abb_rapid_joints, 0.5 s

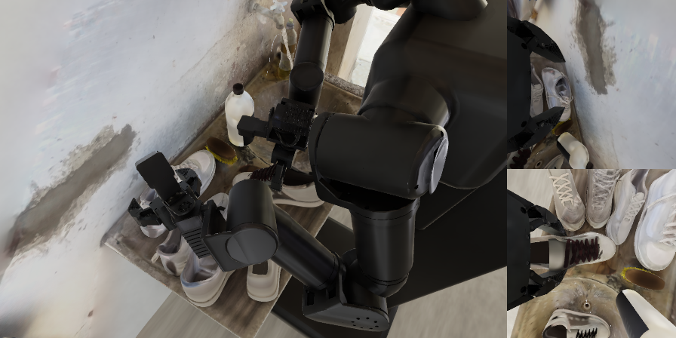R joints 107 -166 -68 -118 -148 -8 -74, 193 73 110, -2 4 -100, 24 -97 -4, 79. L joints 19 7 28 -153 -16 69 -55, 380 337 267, 79 -20 -57, -24 -97 0, 103. Camera 5 483 887, 30 -43 -85, -82 -57 0
T_ROB_R: MoveAbsJ [106.9,-165.9,-67.7,-117.9,-148.0,-7.6,-74.1], vmax, fine, tool0;
T_ROB_R: g_MoveTo 78.9;
T_ROB_L: MoveAbsJ [18.7,6.7,28.3,-152.6,-15.9,68.7,-55.4], vmax, fine, tool0;
T_ROB_L: g_MoveTo 103.0;

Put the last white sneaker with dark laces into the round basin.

T_ROB_R: MoveAbsJ [106.1,-165.5,-68.5,-119.2,-148.1,-8.0,-74.5], vmax, fine, tool0;
T_ROB_R: g_MoveTo 38.3;
